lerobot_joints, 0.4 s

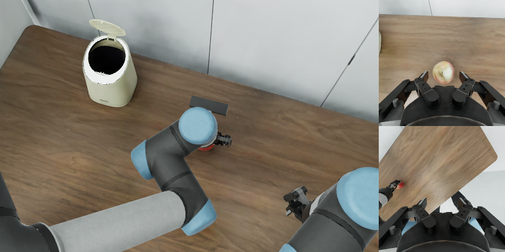R joints -205 -116 106 -79 -89 17, 324 -248 315, 0 2 -100, -67 -74 -1, 85. L joints -222 -75 114 -142 -78 -43, 550 13 62, 31 1 -95, 4 -100 0, 85. Camera 137 -81 1094, 38 13 -92, 32 -95 0
{"right_j1.pos": -205.1, "right_j2.pos": -116.5, "right_j3.pos": 105.9, "right_j4.pos": -78.8, "right_j5.pos": -89.0, "right_j6.pos": 17.2, "right_grip.pos": 100, "left_j1.pos": -221.5, "left_j2.pos": -74.7, "left_j3.pos": 113.6, "left_j4.pos": -142.0, "left_j5.pos": -77.6, "left_j6.pos": -42.6, "left_grip.pos": 100}

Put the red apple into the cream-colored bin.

{"right_j1.pos": -205.1, "right_j2.pos": -116.5, "right_j3.pos": 105.9, "right_j4.pos": -78.8, "right_j5.pos": -89.0, "right_j6.pos": 17.2, "right_grip.pos": 100, "left_j1.pos": -220.8, "left_j2.pos": -71.1, "left_j3.pos": 114.0, "left_j4.pos": -146.2, "left_j5.pos": -77.9, "left_j6.pos": -41.8, "left_grip.pos": 100}
